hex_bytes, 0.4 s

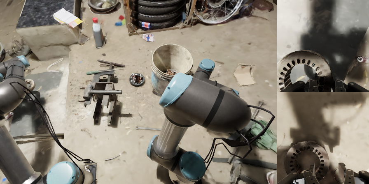R 341 939 588, 0 100 0, -59 0 -81, 55. L -881 977 690, 1 100 -1, -83 0 -56, 29. Camera 1004, -1 83 56, 100 2 0

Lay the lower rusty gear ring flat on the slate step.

8008008008008008006107E1800AC9800800800FFE
